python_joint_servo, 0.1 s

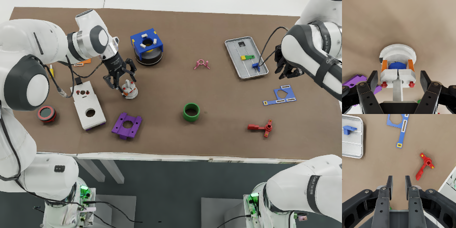R joints 21 -33 -16 -139 -9 108 77, 385 -385 246, 1 0 -100, -91 -41 0, 24. L joints -1 9 -18 -129 -28 121 -44, 434 195 46, -32 -37 -87, 73 -68 3, 73. Camera -181 9 1031, 44 0 -90, 3 -100 2
right.servo_j([0.366, -0.582, -0.276, -2.434, -0.161, 1.879, 1.352])
right.gripper.move(0.024)
left.servo_j([-0.020, 0.157, -0.306, -2.245, -0.489, 2.114, -0.763])
left.gripper.move(0.073)

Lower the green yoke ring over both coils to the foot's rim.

left.servo_j([-0.012, 0.139, -0.294, -2.222, -0.478, 2.069, -0.766])
